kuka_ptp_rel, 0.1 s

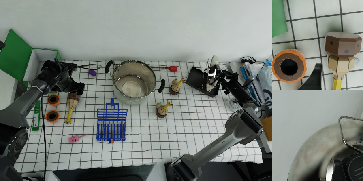R joints -55 133 -93 91 57 -39, 449 -647 134, 95 7 -31, -30 -17 -94, 50. L joints -19 106 -83 0 60 -9, 377 159 125, 15 -5 -99, -20 -98 1, 83. Camera -1 12 864, 44 -19 -88, -10 -98 16

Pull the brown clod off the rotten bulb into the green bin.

R: PTP_REL {A1 -0.64, A2 -0.13, A3 -0.36, A4 -0.61, A5 0.59, A6 0.50}
R: GRIP(49.9)
L: GRIP(84.9)
